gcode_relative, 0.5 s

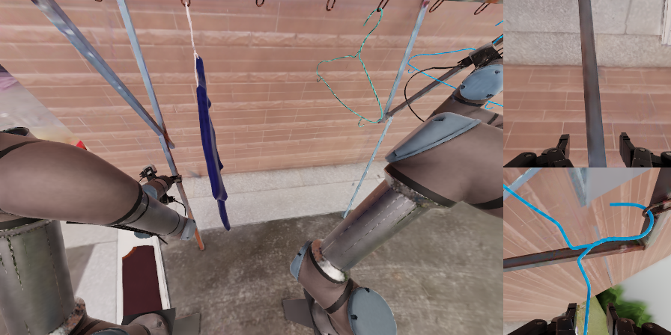R 575 -924 1198, 48 -87 0, -45 -25 85, 34. L 612 320 654, 77 2 -63, -4 100 -1, 57. Camera 67 6 1356, 63 -12 -77, -12 -99 5

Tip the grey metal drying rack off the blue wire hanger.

T1 G91 G1 X-0.1 Y0.1 Z1.5 A0.0 B0.0 C0.0 S34.9
T2 G91 G1 X0.0 Y0.0 Z0.0 A0.0 B0.0 C0.0 S57.4
